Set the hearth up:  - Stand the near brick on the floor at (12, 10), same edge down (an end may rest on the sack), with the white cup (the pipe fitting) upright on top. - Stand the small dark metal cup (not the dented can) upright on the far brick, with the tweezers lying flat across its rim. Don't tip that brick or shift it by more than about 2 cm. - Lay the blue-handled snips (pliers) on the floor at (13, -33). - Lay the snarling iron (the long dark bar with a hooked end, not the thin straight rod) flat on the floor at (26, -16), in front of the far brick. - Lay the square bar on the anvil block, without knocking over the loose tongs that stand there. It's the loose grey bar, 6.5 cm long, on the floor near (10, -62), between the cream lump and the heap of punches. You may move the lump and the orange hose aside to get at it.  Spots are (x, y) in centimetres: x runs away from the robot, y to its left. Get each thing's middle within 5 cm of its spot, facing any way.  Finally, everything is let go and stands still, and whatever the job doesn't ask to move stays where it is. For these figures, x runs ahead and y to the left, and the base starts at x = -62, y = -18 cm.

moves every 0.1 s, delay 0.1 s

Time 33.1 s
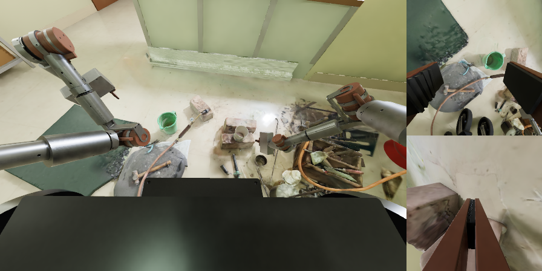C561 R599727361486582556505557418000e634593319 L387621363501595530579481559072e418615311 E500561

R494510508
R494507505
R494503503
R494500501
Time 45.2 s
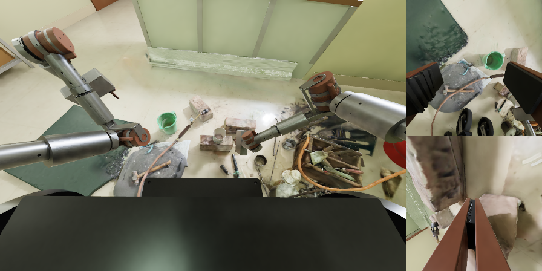C561 R554712356490582557497557418000e606590327 L387621363501595530579481559072e418615311 E500561

R503514502
R502514502
R502513502
R502513501
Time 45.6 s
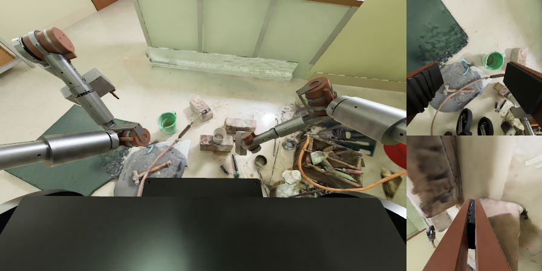C561 R555717357490582557497557418000e606593326 L387621363501595530579481559072e418615311 E500561

R499507500
R495501500
R494499500
R494498500
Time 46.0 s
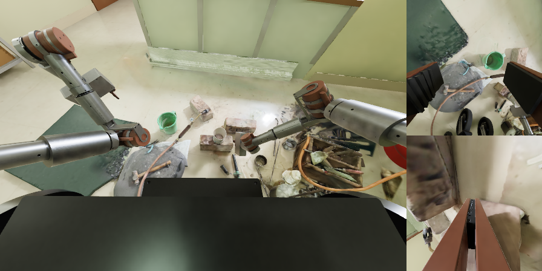C561 R555720357491582557497557418000e605595325 L387621363501595530579481559072e418615311 E500561

R494498498
R493498497500501500500
R492497497
R492497496499501501500
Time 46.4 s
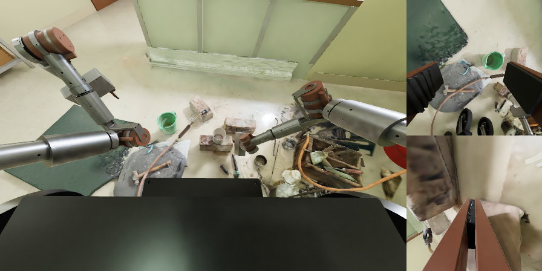C561 R554719356492582557497557418000e603595325 L387621363501595530579481559072e418615311 E500561

R492497496
R492497496500501500500
R492498496
R491498495500501501500
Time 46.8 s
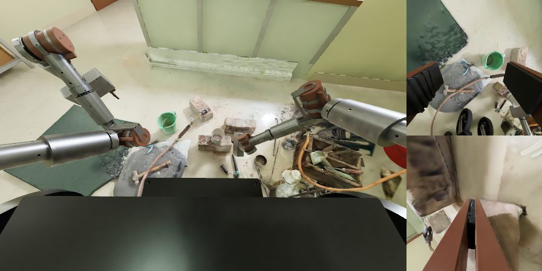C561 R552718355493582557496557418000e601595325 L387621363501595530579481559072e418615311 E500561

R491497495
R492497496
R492498496500501501500
R492498496
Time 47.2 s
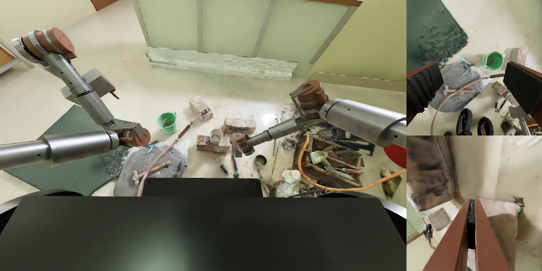C561 R549717354494582557494557418000e600596325 L387621363501595530579481559072e418615311 E500561

R491497496500501500500
R491497496
R491498496500501501500
R492498496
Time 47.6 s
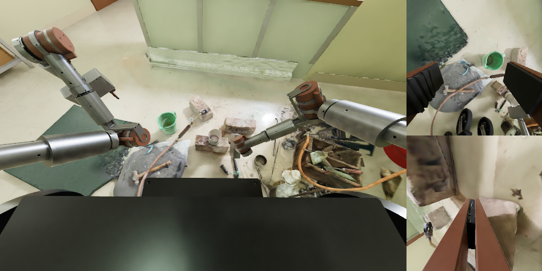C561 R546716352495582558493557418000e597596325 L387621363501595530579481559072e418615311 E500561

R492497496499502501500
R492497496
R494498498
R494499499
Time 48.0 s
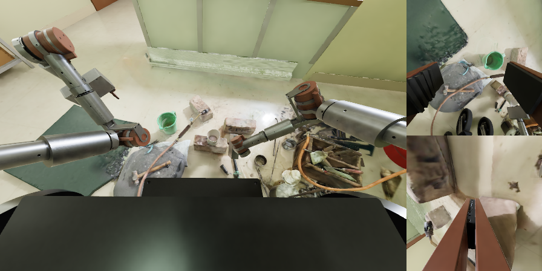C561 R544715351496582557491556418000e595596324 L387621363501595530579481559072e418615311 E500561

R493498499
R493498499500501500500
R494498499
R494498499
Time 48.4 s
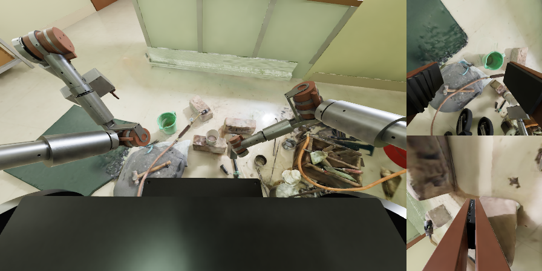C561 R542714350497582557490557418000e594596324 L387621363501595530579481559072e418615311 E500561

R494499500
R494499500
R495499499
R495499499
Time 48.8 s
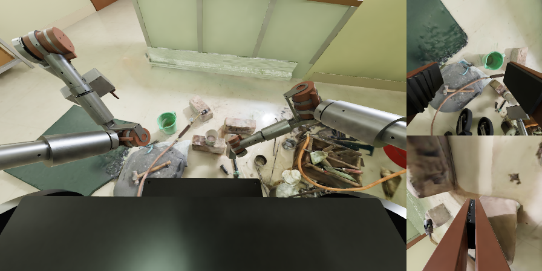C561 R541714350497582557490557418000e593596324 L387621363501595530579481559072e418615311 E500561

R495499500
R495498500500501501500
R496498499
R496499499
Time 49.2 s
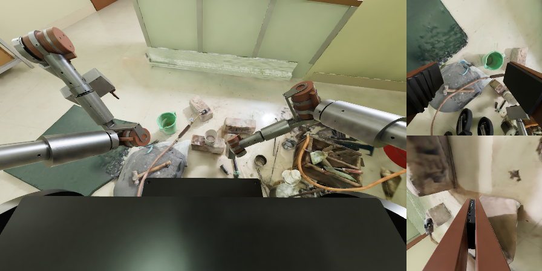C561 R540713350497582557489557418000e592596324 L387621363501595530579481559072e418615311 E500561

R496499500
R495499500
R496499500
R496499500
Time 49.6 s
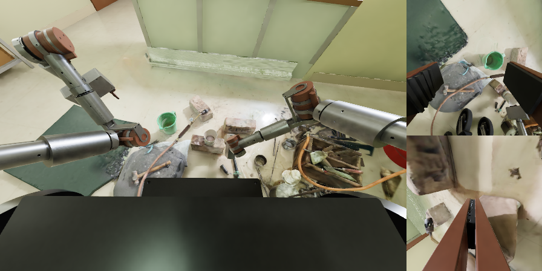C561 R539713350497582557489557418000e592596324 L387621363501595530579481559072e418615311 E500561

R496499500
R495499499
R496499499
R497500500
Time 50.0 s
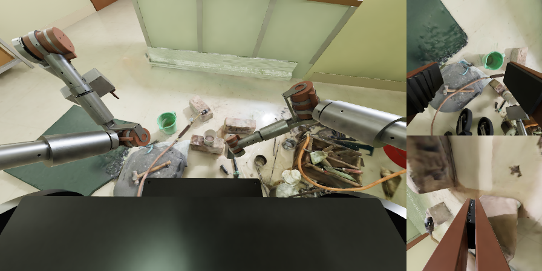C561 R538713350497582557489557418000e591596324 L387621363501595530579481559072e418615311 E500561

R498500500
R498500500
R498500500
R498500499
R498500499
R498499500
R498499500
R498500500
R498500500
R498500500
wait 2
R501499499
R504498499
R505498499
R505498499
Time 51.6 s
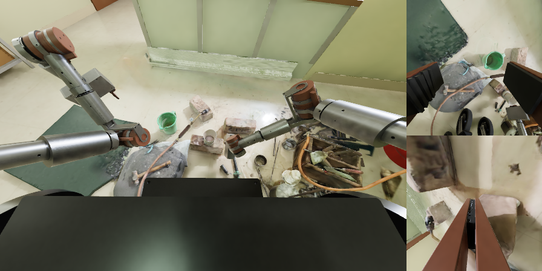C561 R538712350496582557489556418000e592595324 L387621363501595530579481559072e418615311 E500561

R508496499500501500533
R511494499500501500533
R508496500500500500518
R504499500
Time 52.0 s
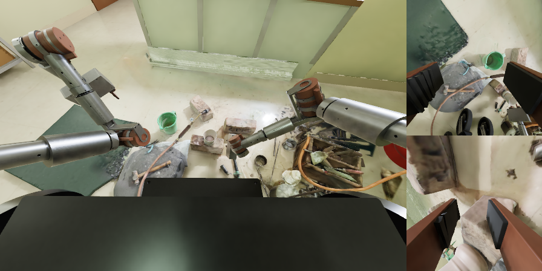C561 R540710349496582557488556418034e594594325 L387621363501595530579481559072e418615311 E500561

R502499500
R502499500
R502499500
R502500500
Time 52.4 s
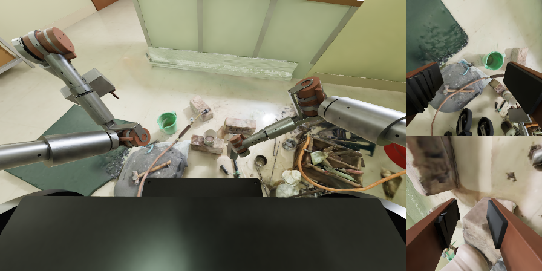C561 R541709348495582557488556418034e595593326 L387621363501595530579481559072e418615311 E500561

R502499500
R502499500
R503499500
R503499500
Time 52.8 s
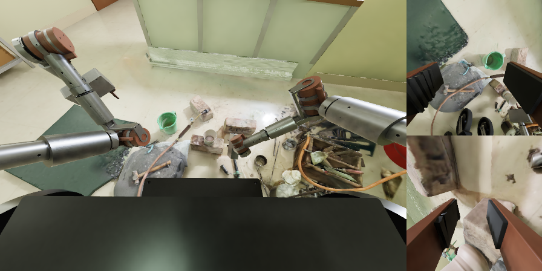C561 R543709348495582557488556418034e596593326 L387621363501595530579481559072e418615311 E500561

R502500500
R502500500
hold
hold
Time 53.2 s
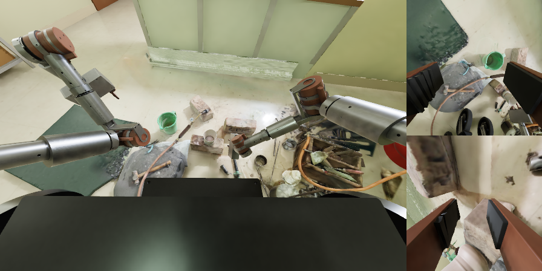C561 R543709348495582557488556418034e598593326 L387621363501595530579481559072e418615311 E500561

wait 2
R505503500499503500500e504503499
R521512502494513502500e517507497
R541522503489525505500e534512495
R559527504486535508500e549515490
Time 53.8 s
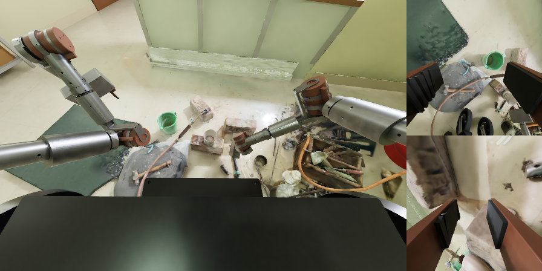C561 R550712349501585552476551417034e603594325 L387621363501595530579481559072e418615311 E500561

R572528506484544510500e560515485
R584525512486550511500e566512479
R593519518490553513500e569508474
R600511525494553514500e568501471
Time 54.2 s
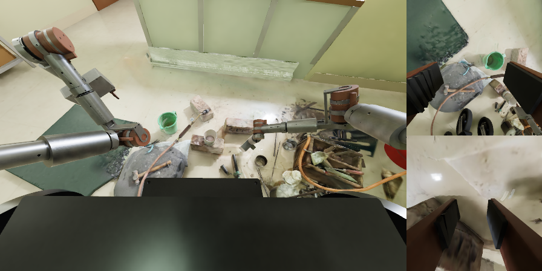C561 R581723352512596527419525447034e627599317 L387621363501595530579481559072e418615311 E500561

R605500531499551513500e563496469
R606490533503546510500e555491470
R597485531505538508500e544489474
R577484524506528505500e532490480
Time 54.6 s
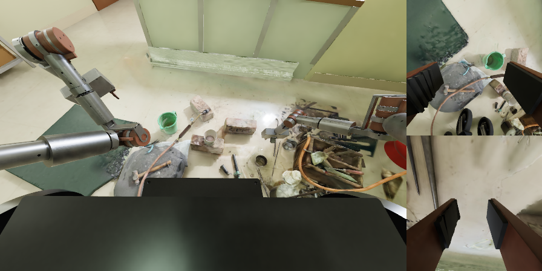C561 R625722364509598520401505516034e652598305 L387621363501595530579481558072e419615311 E500561

R549488513504516502500e519493488
R519496504502506501500e507497495
R503500501
hold
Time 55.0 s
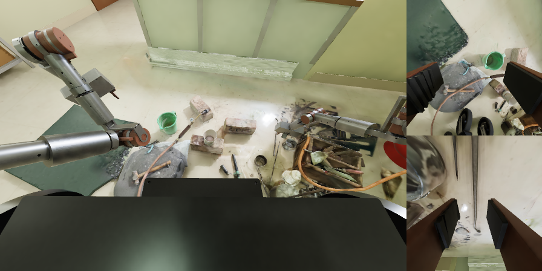C561 R643718369510597523407500537034e660596300 L387621363501595530579481559072e418615311 E500561

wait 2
R500505501
R501511501499499500500
R500513501
R500512502
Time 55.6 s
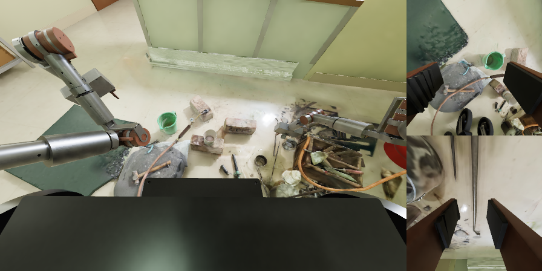C561 R643721370509597522407501536034e658598300 L387621363501595530579481559072e418615311 E500561

R500512501
R500513501500499500500
R500513502
R500512502
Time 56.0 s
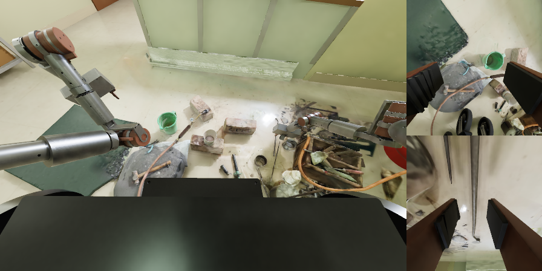C561 R643726370509597522406501535034e654601301 L387621363501595530579481559072e418615311 E500561

R500511502
R500510502
R500509502
R500508501
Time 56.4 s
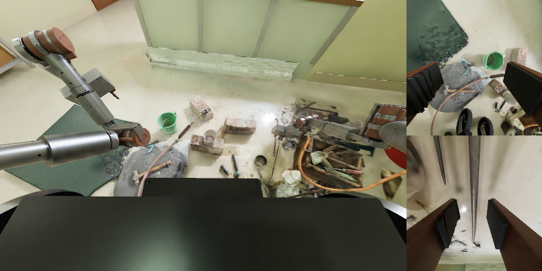C561 R643731372509597522406501535034e650605301 L387621363501595530579481559072e418615311 E500561

R499504500500500500467
R499501500500500500467
R500500500500500500489
R500501500500500500492
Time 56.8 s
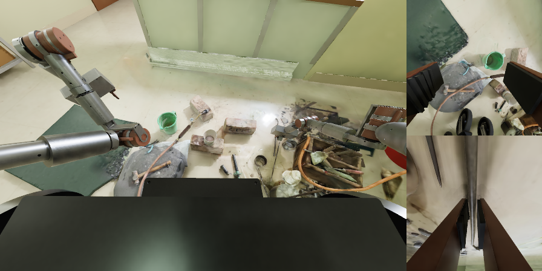C561 R643732372509597522406501535010e649606301 L387621363501595530579481559072e418615311 E500561

R500500500500500500492
R500500500500500500492
R500495500
R500489500
R501487501
R501487501
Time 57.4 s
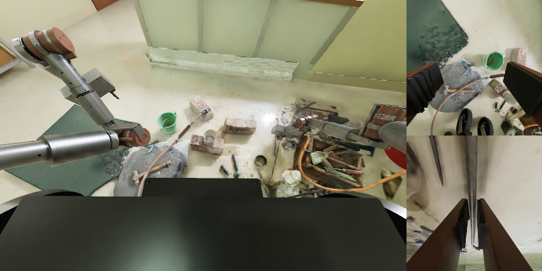C561 R643729371509597522406500535010e651604301 L387621363501595530579481559072e418615311 E500561

R501487501
R501487501
R501488500
R501487501
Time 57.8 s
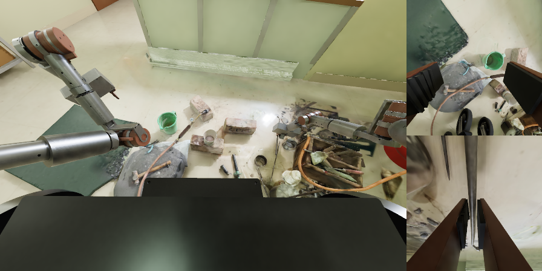C561 R643723371509597522406500535010e655600301 L387621363501595530579481559072e418615311 E500561

R501487501
R500487501
R500493500
hold
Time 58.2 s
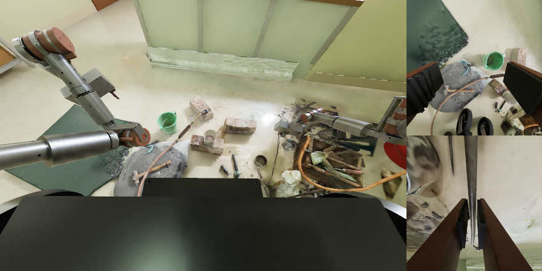C561 R643719371509597522406500535010e658597301 L387621363501595530579481559072e418615311 E500561

hold
hold
R498500500500501500492e500501500
R492500498499504501492e498502501
R484501496498506502492e495504502
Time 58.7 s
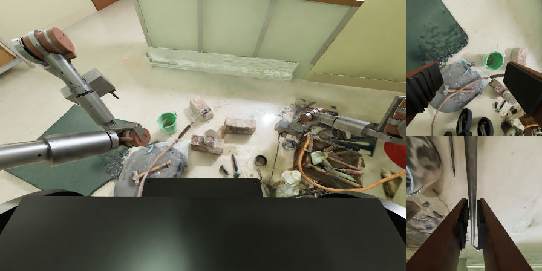C561 R643718371509597522407500537010e658597301 L387621363501595530579481559072e418615311 E500561

R478500495498508502492e493505503
R473499493497511502492e491507503
R470498492497513502492e489508504
R469497493498514502492e488508504
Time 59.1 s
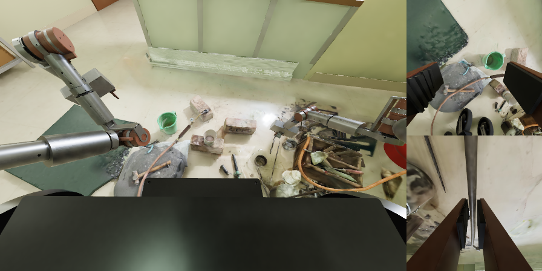C561 R633718368509598517414500551010e655599302 L387621363501595530579481559072e418615311 E500561

R469495494498515501492e487509504
R471494494498516500492e487509504
R472493495499515500492e487508504
R475492496500514500492e489507503
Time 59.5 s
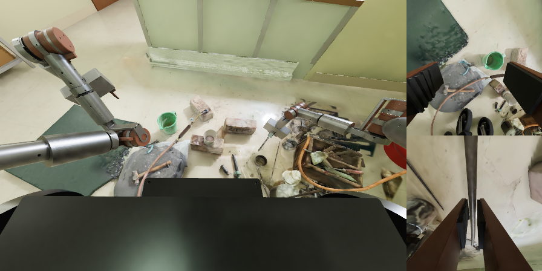C561 R620715366512599511429501571010e650602304 L387621363501595530579481559072e418615311 E500561

R479492497500513499492e490507502
R484493498501510499492e491506502
R488495499501507500492e494504501
R494497499500505500492e496502501
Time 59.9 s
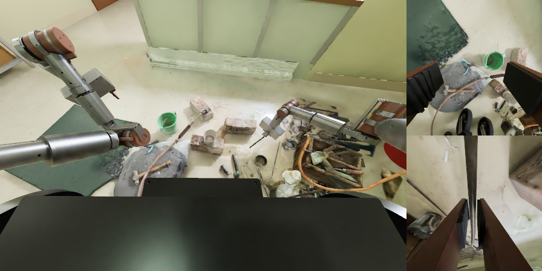C561 R612712365515598509443501582010e646605305 L387621363501595530579481559072e418615311 E500561

R497499500e498501501
hold
hold
hold
